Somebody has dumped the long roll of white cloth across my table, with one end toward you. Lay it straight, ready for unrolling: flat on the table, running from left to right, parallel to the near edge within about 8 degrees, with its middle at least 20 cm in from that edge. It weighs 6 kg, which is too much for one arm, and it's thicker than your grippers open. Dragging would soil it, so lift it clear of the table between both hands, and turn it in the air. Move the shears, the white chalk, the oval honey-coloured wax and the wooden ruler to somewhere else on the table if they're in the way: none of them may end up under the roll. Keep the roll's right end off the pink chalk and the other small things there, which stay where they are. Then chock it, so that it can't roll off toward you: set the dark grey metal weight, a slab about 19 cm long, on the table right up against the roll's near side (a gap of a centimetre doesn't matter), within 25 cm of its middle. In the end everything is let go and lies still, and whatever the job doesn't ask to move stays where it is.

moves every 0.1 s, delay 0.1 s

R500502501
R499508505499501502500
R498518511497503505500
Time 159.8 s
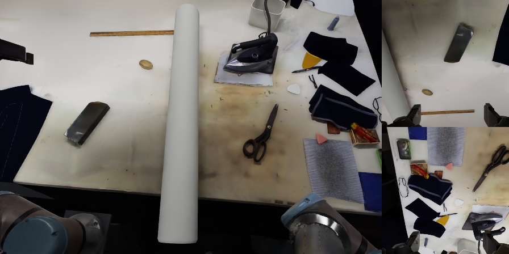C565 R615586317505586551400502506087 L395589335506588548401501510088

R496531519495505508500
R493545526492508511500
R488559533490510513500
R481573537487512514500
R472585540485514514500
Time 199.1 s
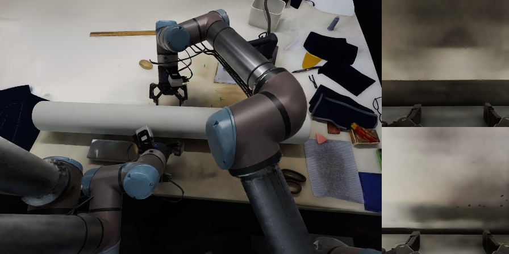C565 R468687355495575434600500493087 L466686323505576565400500507087

R502476512507500499500 L499479489493499500500
R502476512507500499500 L499479489493499500500
R502481509505500499500 L499484492495500501500
R501486507504500500500 L499489495497500500500
R500490504 L499494497
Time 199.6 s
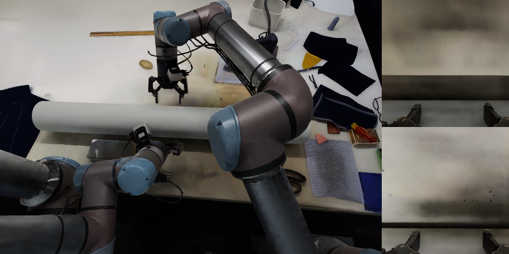C565 R469682358496579439600500493087 L466681320504580560400500507087

R500494503 L500497499
R500495502
R500496501
R500497501
R500497500
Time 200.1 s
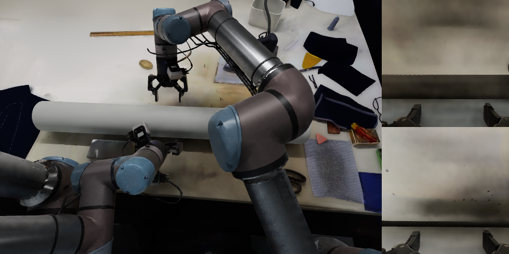C565 R469680359496580441600500493087 L466679319505581559400500507087

R500498500
hold
hold
hold
hold
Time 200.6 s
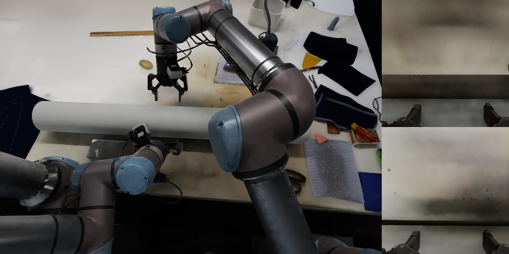C565 R469679359496581441600500493087 L466679319505581559400500507087

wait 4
L492500500498500501500
L472502498492499504500
L444504493484499507500
L415506484476498508500
L395508471469499507500
L386508456465499504500
L392507444464500500500
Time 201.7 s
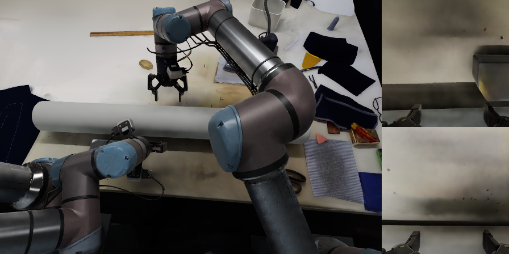C565 R469679359496581441600500493087 L448680317498590544400495506087

L408506440468500497500
L432504447475501496500
L456503462483500496500
L475502476490500497500
L487501487495500498500
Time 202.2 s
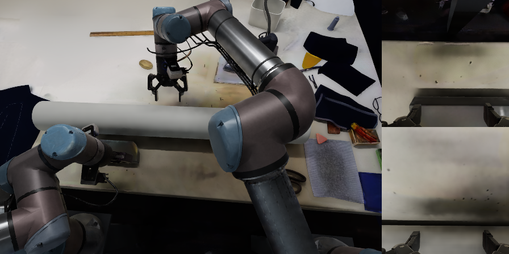C565 R469679359496581441600500493087 L423682302500599515400499507087

L494501493
L497501496
L498501498
hold
hold
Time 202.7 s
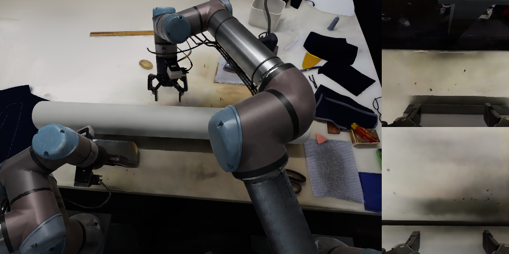C565 R469679359496581441600500493087 L420682299501599512400500507087

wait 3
R503496500501502500500 L501505500
R507492501502503499500 L501510500
R510487501503505499500 L501515500
R512481502504506499500 L501519500
R513480502504506499500 L500521500
R514480502504506499500 L500521500
